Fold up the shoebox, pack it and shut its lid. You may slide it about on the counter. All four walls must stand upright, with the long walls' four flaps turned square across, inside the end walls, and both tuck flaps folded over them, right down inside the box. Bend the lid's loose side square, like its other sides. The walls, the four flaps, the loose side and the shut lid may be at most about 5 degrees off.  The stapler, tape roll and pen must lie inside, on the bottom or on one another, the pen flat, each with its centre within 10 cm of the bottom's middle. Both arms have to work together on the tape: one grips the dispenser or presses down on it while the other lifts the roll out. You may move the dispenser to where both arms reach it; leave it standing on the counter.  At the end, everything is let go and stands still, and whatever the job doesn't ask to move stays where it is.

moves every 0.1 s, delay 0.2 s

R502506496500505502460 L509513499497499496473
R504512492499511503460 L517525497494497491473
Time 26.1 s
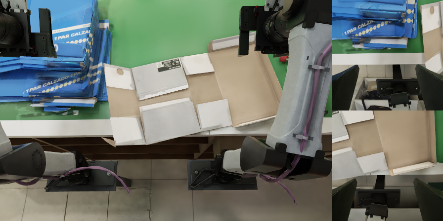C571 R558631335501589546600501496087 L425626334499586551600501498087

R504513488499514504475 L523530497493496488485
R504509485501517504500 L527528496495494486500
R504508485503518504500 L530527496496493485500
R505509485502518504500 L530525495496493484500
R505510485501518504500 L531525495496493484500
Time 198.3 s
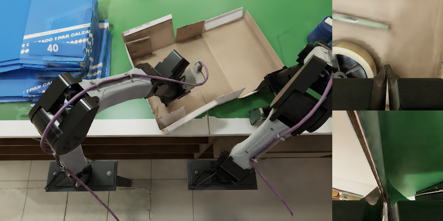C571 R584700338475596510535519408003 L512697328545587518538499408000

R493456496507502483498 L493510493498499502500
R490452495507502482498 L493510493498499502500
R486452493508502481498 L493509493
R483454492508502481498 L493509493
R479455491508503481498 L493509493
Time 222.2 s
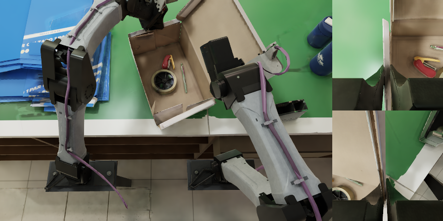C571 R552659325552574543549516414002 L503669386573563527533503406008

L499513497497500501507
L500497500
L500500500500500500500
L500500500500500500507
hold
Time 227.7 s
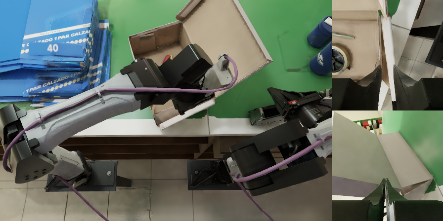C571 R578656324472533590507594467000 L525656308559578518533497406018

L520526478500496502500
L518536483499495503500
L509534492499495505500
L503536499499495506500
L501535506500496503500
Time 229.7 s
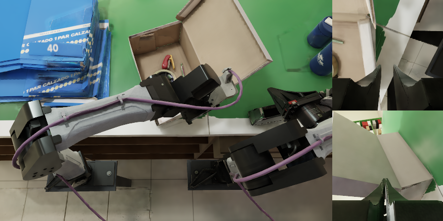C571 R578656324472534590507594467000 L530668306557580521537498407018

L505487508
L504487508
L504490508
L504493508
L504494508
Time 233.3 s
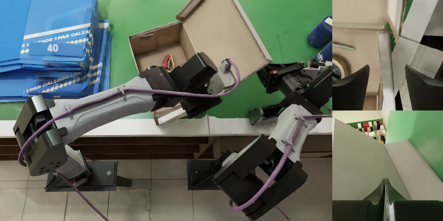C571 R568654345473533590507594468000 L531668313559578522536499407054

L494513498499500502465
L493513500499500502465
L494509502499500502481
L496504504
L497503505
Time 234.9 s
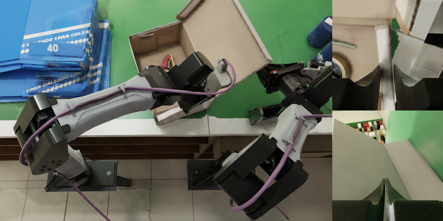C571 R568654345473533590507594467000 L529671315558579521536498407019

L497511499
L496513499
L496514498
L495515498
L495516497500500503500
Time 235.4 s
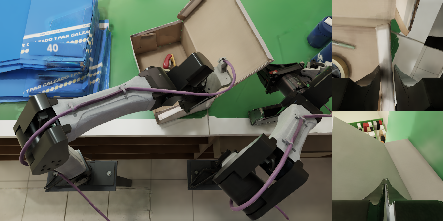C571 R568654345473533590507594467000 L530671315560577522537498407019

L494517497500500503500
L494517497499500504500
L494516497499499504500
L495513498500499504500
L495510498500499503507
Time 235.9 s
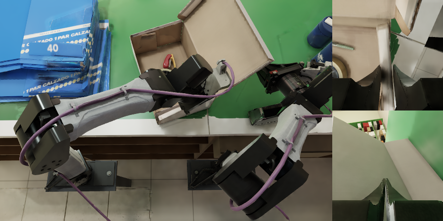C571 R568654345473533590507594467000 L530674315560577522536498407017

L497506499
L497504499
L497504499
L497504499
L498503499500500501507
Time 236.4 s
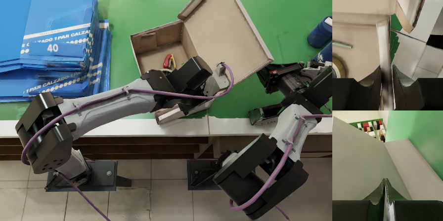C571 R568654345473533590507594467000 L529676315559578521537498407015

L497502499
L497502499
L498502499
L498502499
L498502499
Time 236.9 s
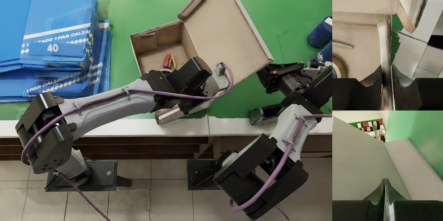C571 R568654345473533590507594467000 L529676315559578522537498407013

L498502499500500501507
L499501499
hold
L499500499500500500507
hold
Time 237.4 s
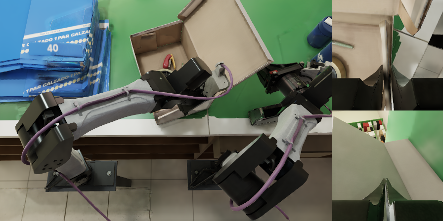C571 R568654345473533590507594467000 L529677315558578522537499407010

hold
L500498500500500500507
L501497500
L501497500
L502497501500500499507
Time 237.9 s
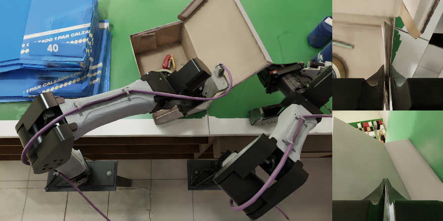C571 R568654345473533590507594467000 L528677315557579522537499407007

L502497501
L502497501
L502497500
L502497501
L501495500500501499490
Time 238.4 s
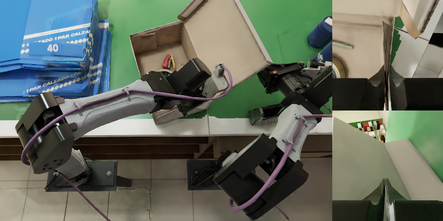C571 R568654345473533590507594467000 L528677315557579522537499407005

L501493498500503499495
L501492499
L502491500
L503491500
L503491500
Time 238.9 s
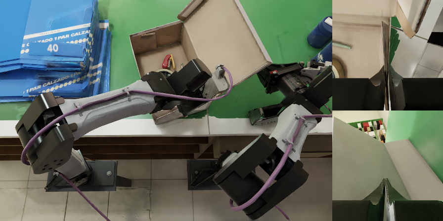C571 R568654345473533590507594467000 L528677314557579521536499407003

L503491500
L503491500
L503491500
L503492500
L504492501
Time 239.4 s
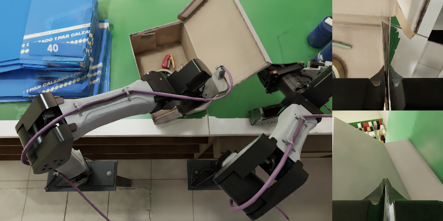C571 R568654345473533590507594467000 L528677314557580520535499406003

L504492501
L504492501
L504492501
L504493501
L503494501
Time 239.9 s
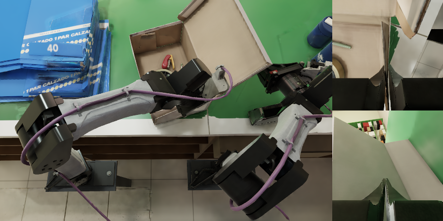C571 R568654345473533590507594467000 L528677314557580520534499406003

L503496502
L503496501
L502497501
L501498501
hold
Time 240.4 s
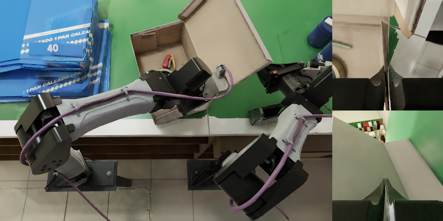C571 R568654345473533590507594467000 L528676314558579520534499406003

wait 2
L501502501
L501505501
L501505500500500500525
L499506499500500501525
L496508499500500503518
L495510499500499503500
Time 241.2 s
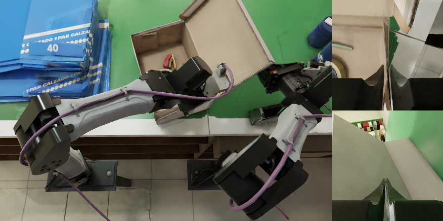C571 R568654345473533590507594467000 L530674314560577520534498406018

L495511499499499504500
L494511499499499504500
L494511499499499504500
L494511499499499504500
L494491499499499504500
L494472498499499504500
L501449502
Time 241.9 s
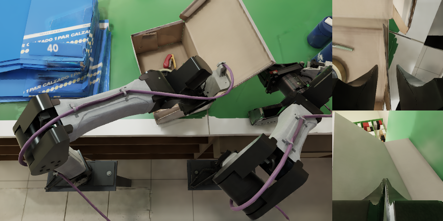C571 R568654345473533590507594467000 L529674314560578520534498406027

L508435506503500496500
L492451499503500496540
L478469493503500496540
L464484487502500498538
L470496490500500500517
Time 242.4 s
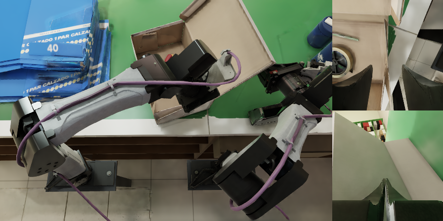C571 R568654345473533590507594467000 L526658313558579520535498406056

L468502489499501502510
L465505487498501503500
L458503483498501503500
L471500488
L471499488
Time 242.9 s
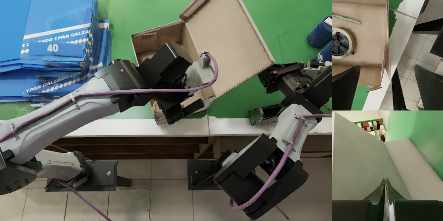C571 R568654345473533590507594467000 L513653308558578522536499407083

L466503486499502502500
L459504483498502503500
L472502488
L473501488499503501500
L468504486498503502500
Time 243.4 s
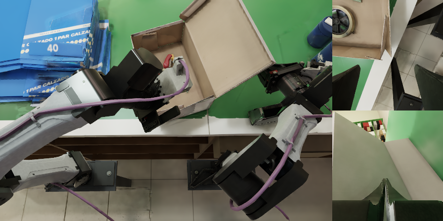C571 R568654345473533590507594467000 L499650303558578523537499407083

L460504482498503502500
L474502487499503500500
L475502487499503500500
L470505486498503502500
L464504484498503502500
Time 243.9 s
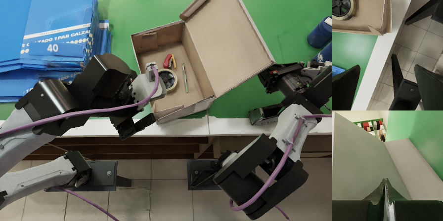C571 R568654345473533590507594467000 L486647298559577524537500407083

L475502488499504501500
L481503489499505501500
L484505490498505502500
L484504491498504501500
L487503492499504500500
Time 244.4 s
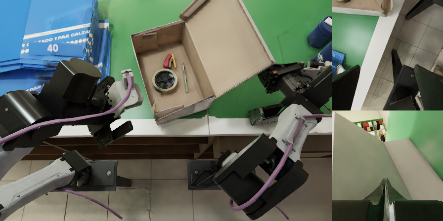C571 R568654345473533590507594467000 L474646293558578523538500407083

L490503494499504500500
L493503494498504500500
L494503495498504500500
L495502495498504500500
L495501495499504500500
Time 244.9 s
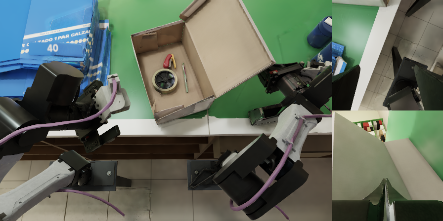C571 R568654345473533590507594467000 L468645291557578524538500407083

L496500496499503499500
L498499497499503499500
L501499498499503499500
L502499499499503499500
L503499499
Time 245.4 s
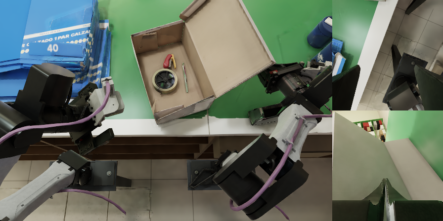C571 R568654345473533590507594467000 L465645289557579523537500407083

L503499499
L503499499
L502499499
hold
hold
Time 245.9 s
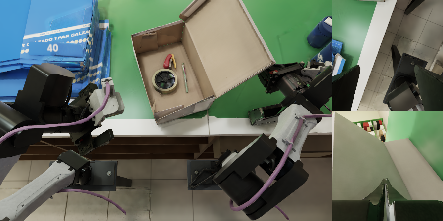C571 R568654345473533590507594467000 L465645289558579522536499407083

hold
hold
hold
hold
L504501515501500499464
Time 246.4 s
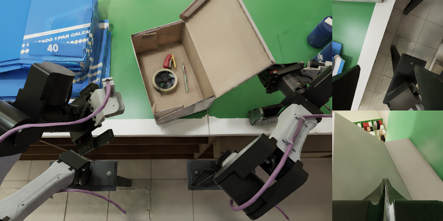C571 R568654345473533590507594467000 L466645289558579520535499406083

L509502529501500497464
L513504540502502496480
L511503528502503497500
L511501526503504496500
L513499531503503495500
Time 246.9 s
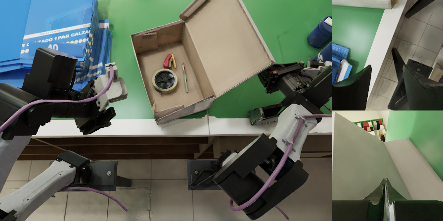C571 R568654345473533590507594467000 L468647298559578521537497407048

L515500539503503495500
L511501527502503497500
L511502527502502497500
L512497532504502495500
L515499540504502495500
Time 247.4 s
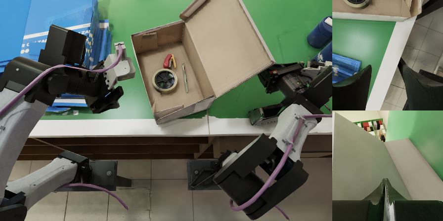C571 R568654345473533590507594467000 L472648311562576520534497406048

L510501527502502496500
L511500527502502496500
L513498532503502495500
L515499541503502495500
L510502527501501497500
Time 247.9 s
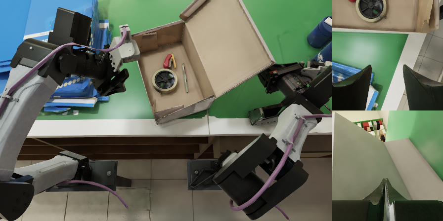C571 R568654345473533590507594467000 L476649324566572522533498406048

L511500528502501496500
L513498532503502495500
L515499541503502495500
L511502528501501496500
L511501528502501496500
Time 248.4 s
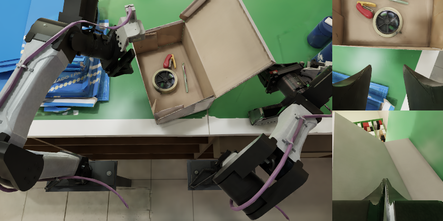C571 R568654345473533590507594467000 L480649338570568523532498405048

L512498532502501495500
L515499541503501495500
L511502528501501496500
L511502528501501496500
L512499533502502496500
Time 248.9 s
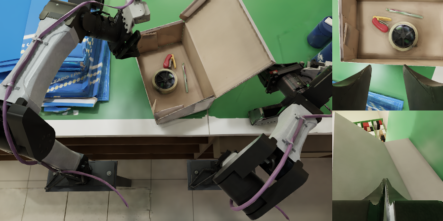C571 R568654345473533590507594467000 L484650352573565523531499405048

L515500541502501495500
L511503528501501496500
L511506527501501496500
L512505532502501496500
L512505532502501496500
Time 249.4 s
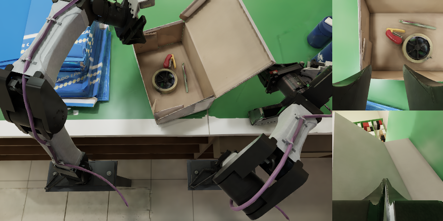C571 R568654345473533590507594467000 L488652365575562523530499405048

L510514529
L510517529
L510520531
L510523531
L507516520
